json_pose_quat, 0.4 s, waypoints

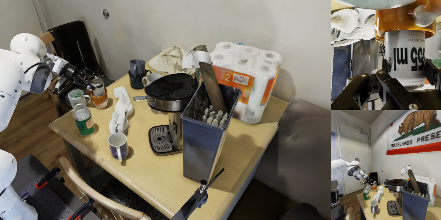R 618 297 138, 38 -84 -38, 91 42 -1, 55. Camera 11 -627 936, 58 46 -68, 62 -78 0
{"arm": {"position": [0.618, 0.297, 0.138], "rotation": [0.467, 0.447, 0.700, -0.304], "gripper": 0.055}}

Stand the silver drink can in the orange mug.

{"arm": {"position": [0.624, 0.302, 0.136], "rotation": [0.481, 0.441, 0.692, -0.308], "gripper": 0.022}}
